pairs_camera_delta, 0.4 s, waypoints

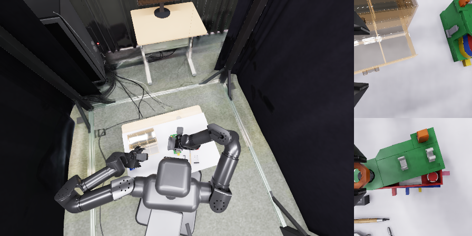R 10 244 1144, -1 39 92, 100 8 -2, 35. L -266 294 1140, 37 15 91, -1 99 -16, 70. Camera 1294, 2 -38 -92

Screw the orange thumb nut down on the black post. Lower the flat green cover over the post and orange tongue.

R: position x=+0 y=+0 z=+0 rotation rx=+0.1 ry=+0.0 rz=-0.1 grip=-35 | L: position x=-103 y=+88 z=-6 rotation rx=-7.4 ry=+4.8 rz=-26.3 grip=+1
